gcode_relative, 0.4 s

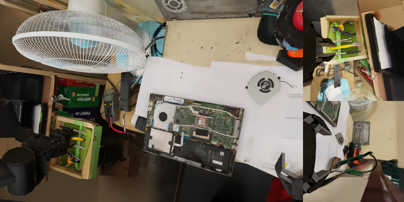R 247 -223 104, 94 17 -29, 19 -98 2, 107. L 87 532 88, -1 26 -97, 99 -10 -3, 21. Camera 325 -144 855, -5 44 -90, 18 -88 -44

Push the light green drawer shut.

T2 G91 G1 X-14.1 Y-55.5 Z-6.5 A-1.5 B1.3 C-5.6 S21.9
